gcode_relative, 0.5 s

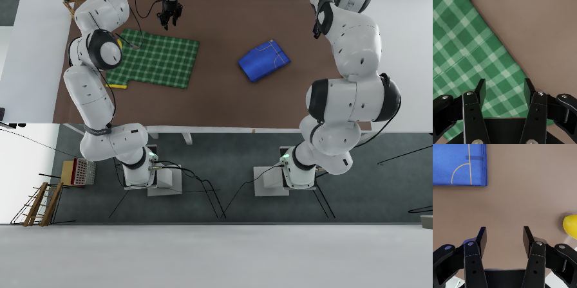R 504 -446 229, 0 0 -100, 54 -84 0, 51. L 645 253 100, -14 15 -98, 67 -71 -20, 51. Camera -237 15 1139, 25 0 -97, 1 -100 0

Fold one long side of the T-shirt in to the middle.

T1 G91 G1 X0.0 Y0.0 Z0.0 A0.0 B0.0 C0.0 S51.0
T2 G91 G1 X19.0 Y88.3 Z-25.1 A-4.5 B-6.4 C27.3 S51.0
